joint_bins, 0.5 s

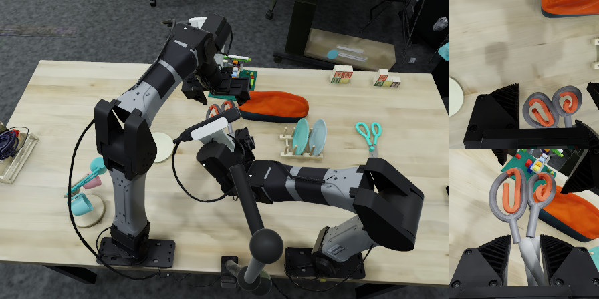R joints 65 82 46 -4 52 6, 287 17 167, 91 9 -40, 27 -87 42, 37. L joints -26 110 114 -74 6 -20, 388 42 197, 25 -22 -94, -13 -97 20, 93. Camera -196 0 869, 53 3 -85, 6 -100 0

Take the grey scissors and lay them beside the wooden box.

128 128 128 128 128 129 0 124 117 106 136 127 125 255
